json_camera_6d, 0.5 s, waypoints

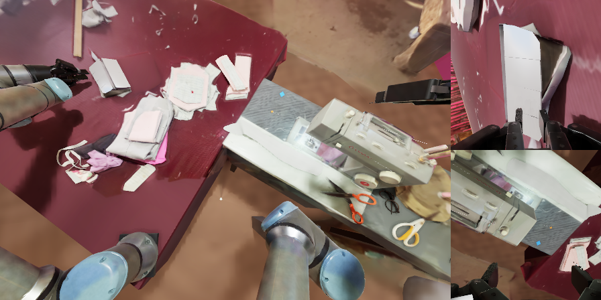R 345 -103 332, -3 -20 98, -100 -2 -3, 88. L -615 -328 726, 49 -39 78, -57 53 63, 23. Camera 699, 2 -29 -96
{"right": {"position": [0.345, -0.103, 0.332], "rotation": [-0.025, 0.980, 0.197, -0.999, -0.019, -0.034], "gripper": 0.088}, "left": {"position": [-0.615, -0.328, 0.726], "rotation": [0.662, 0.749, -0.035, -0.570, 0.533, 0.626], "gripper": 0.023}}

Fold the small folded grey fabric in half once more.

{"right": {"position": [0.345, -0.103, 0.332], "rotation": [-0.025, 0.980, 0.197, -0.999, -0.019, -0.034], "gripper": 0.088}, "left": {"position": [-0.657, -0.320, 0.668], "rotation": [0.660, 0.751, -0.026, -0.575, 0.528, 0.625], "gripper": 0.088}}
